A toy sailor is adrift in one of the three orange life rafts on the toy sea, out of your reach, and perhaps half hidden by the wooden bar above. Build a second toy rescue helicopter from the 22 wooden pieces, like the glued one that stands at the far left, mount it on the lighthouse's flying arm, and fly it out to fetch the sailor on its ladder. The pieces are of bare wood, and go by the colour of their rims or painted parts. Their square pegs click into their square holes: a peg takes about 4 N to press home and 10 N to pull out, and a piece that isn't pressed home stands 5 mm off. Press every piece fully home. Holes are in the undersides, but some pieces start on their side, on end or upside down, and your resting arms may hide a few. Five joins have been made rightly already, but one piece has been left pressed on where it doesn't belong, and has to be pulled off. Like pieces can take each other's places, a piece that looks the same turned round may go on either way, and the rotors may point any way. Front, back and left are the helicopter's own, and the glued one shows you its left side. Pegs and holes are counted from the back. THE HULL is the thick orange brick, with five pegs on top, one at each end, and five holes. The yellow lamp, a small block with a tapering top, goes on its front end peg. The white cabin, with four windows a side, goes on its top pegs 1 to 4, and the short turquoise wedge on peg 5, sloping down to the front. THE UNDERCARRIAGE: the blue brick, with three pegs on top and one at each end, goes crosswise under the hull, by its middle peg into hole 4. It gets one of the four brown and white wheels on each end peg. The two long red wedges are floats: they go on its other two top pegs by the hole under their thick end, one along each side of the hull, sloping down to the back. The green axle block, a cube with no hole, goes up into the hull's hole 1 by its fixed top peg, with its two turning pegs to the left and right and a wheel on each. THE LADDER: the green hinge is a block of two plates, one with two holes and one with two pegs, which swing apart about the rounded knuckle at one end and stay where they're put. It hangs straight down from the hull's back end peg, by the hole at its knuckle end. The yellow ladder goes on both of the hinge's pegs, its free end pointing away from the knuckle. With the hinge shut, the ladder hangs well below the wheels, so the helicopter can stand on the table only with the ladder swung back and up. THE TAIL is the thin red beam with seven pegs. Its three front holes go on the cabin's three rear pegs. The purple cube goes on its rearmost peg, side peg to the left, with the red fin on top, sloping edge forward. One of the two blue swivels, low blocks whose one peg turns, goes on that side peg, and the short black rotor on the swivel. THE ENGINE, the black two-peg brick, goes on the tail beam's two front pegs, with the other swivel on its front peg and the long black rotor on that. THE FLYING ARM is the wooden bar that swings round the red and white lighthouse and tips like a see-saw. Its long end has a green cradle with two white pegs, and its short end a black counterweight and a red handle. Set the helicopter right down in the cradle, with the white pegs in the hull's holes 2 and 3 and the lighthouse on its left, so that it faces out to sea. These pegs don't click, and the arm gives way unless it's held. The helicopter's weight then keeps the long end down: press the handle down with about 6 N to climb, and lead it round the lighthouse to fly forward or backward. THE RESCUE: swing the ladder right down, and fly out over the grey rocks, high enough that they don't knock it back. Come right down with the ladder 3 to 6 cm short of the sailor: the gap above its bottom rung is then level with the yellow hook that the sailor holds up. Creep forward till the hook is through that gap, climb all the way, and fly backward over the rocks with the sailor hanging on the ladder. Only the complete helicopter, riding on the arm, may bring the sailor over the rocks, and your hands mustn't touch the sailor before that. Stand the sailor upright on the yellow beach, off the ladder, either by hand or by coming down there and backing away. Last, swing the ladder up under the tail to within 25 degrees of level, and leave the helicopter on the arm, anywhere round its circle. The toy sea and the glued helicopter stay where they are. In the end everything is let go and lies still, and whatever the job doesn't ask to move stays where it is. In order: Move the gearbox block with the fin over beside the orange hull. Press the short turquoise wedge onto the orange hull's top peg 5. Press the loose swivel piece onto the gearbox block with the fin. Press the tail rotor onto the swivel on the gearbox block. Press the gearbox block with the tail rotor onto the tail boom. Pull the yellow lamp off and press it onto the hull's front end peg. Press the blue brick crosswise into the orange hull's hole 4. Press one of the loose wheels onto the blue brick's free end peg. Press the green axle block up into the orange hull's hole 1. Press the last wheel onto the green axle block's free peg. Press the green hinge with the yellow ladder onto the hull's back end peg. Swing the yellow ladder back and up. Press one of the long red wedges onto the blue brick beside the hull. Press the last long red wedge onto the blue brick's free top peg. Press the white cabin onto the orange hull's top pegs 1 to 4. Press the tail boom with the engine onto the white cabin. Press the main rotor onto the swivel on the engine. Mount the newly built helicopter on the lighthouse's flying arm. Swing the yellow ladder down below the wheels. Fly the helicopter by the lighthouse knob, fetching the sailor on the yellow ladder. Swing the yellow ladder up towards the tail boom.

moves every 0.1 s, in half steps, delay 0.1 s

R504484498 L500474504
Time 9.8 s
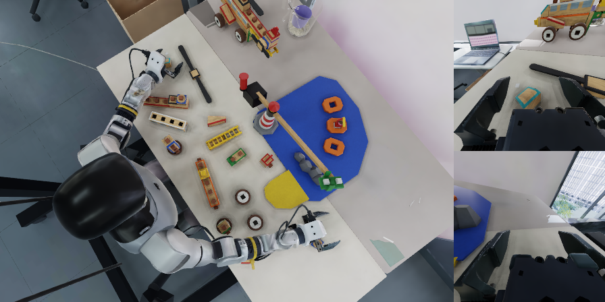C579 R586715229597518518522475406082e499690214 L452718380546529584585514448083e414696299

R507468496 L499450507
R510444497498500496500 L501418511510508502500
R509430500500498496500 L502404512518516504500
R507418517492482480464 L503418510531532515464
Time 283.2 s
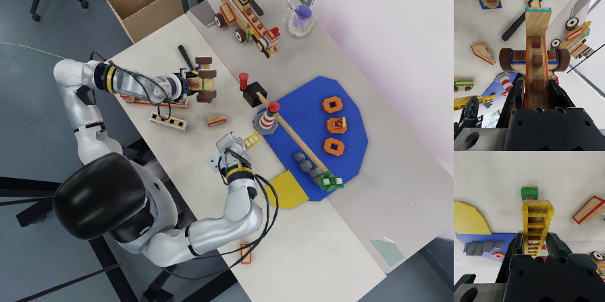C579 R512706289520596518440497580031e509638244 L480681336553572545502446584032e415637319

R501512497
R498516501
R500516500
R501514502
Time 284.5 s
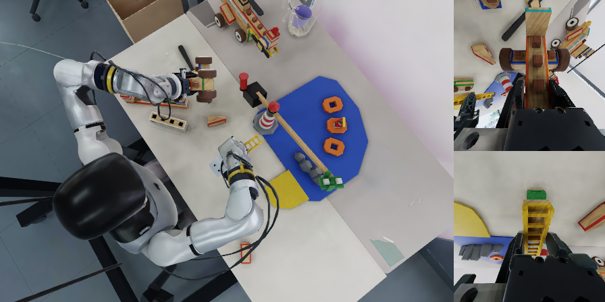C579 R513711289520596518438498579031e510641244 L480681336553572545502446584032e415637319

R500512509
R499510507
R502508504
R501504502
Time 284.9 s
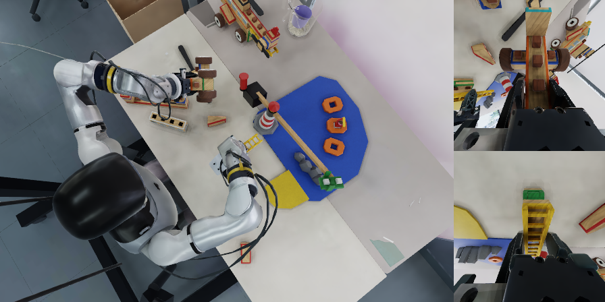C579 R513713290520596518439498579031e510642246 L480681336553572545502446584032e415637319

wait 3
R498502501
R497504499502500499490
R499506498
R499506498
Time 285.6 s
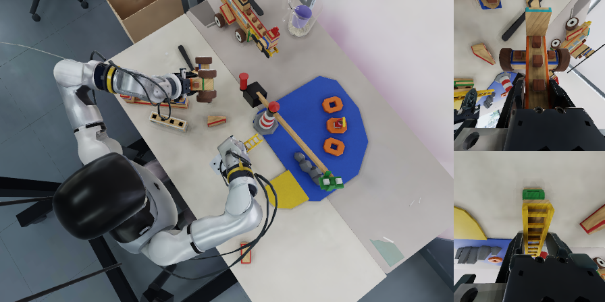C579 R513714290521596519439497579031e510643246 L480681336553572545502446584032e415637319

hold
hold
R500502500
R500504500
R498506496
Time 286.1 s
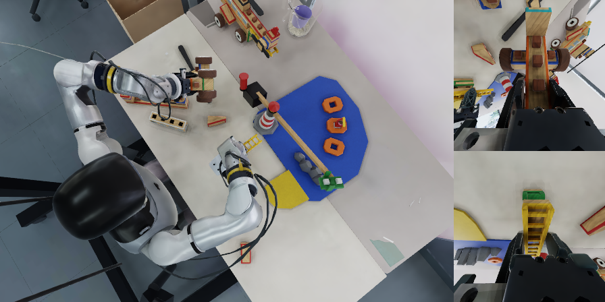C579 R513715290521596519439497579031e510643246 L480681336553572545502446584032e415637319

R497506495
R497508495
R497510495
R497510495
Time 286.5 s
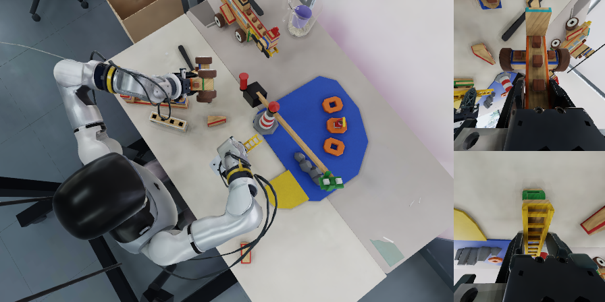C579 R513715290521596520439497579031e510643245 L480681336553572545502446584032e415637319

R497510495
R497510495
R497510495
R497510495
R497510495
R497510495
R497510495
R496510493
R496510493
R497510495
R496510493
R496510493
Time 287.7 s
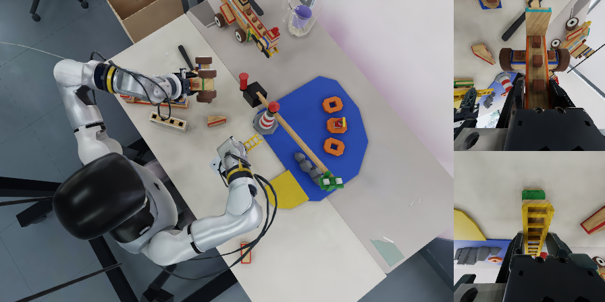C579 R513715290522595521439497579031e510643245 L480681336553572545502446584032e415637319

R497502495
R499494498
R498490496
R498486496
R497490499
R495498498
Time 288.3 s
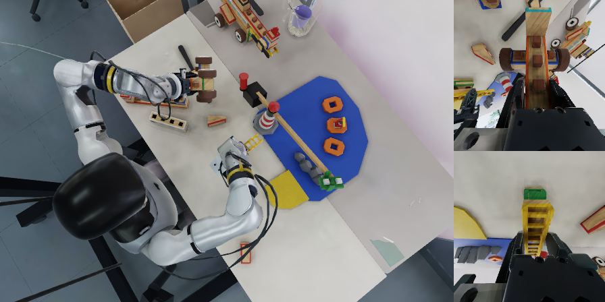C579 R513714290521596520438497579031e510642245 L480681336553572545502446584032e415637319

R495502498
R496504500
R496504500
R497504499
